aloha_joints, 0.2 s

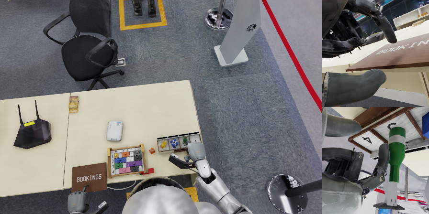R joints -8 -12 34 -83 72 -4 24, 400 -159 82, 21 8 -97, 91 34 23, 31, tips -51 146 34, -14 180 84, -19 120 31, -40 123 35, -59 115 34. L joints 25 8 14 -73 -65 35 -26, 221 387 19, 51 2 -86, -86 -5 -51, 45, tips 44 -117 93, 41 -165 121, 16 -111 61, -1 -116 67, -23 -112 66. Camera 35 -6 1305, 46 -1 -89, -6 -100 -2
[0.430, 0.141, 0.250, -1.281, -1.134, 0.609, -0.460, 0.50, 0.044, -0.117, 0.093, 0.041, -0.165, 0.121, 0.016, -0.111, 0.061, -0.001, -0.116, 0.067, -0.023, -0.112, 0.066, -0.134, -0.211, 0.596, -1.450, 1.250, -0.066, 0.419, 0.51, -0.051, 0.146, 0.034, -0.014, 0.180, 0.084, -0.019, 0.120, 0.031, -0.040, 0.123, 0.035, -0.059, 0.115, 0.034]

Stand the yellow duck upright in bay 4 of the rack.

[0.436, 0.142, 0.252, -1.295, -1.135, 0.600, -0.455, 0.56, 0.044, -0.117, 0.093, 0.041, -0.165, 0.121, 0.016, -0.111, 0.061, -0.001, -0.116, 0.067, -0.023, -0.112, 0.066, -0.134, -0.211, 0.596, -1.450, 1.250, -0.066, 0.419, 0.55, -0.050, 0.146, 0.034, -0.013, 0.179, 0.084, -0.019, 0.120, 0.031, -0.040, 0.123, 0.035, -0.059, 0.115, 0.034]
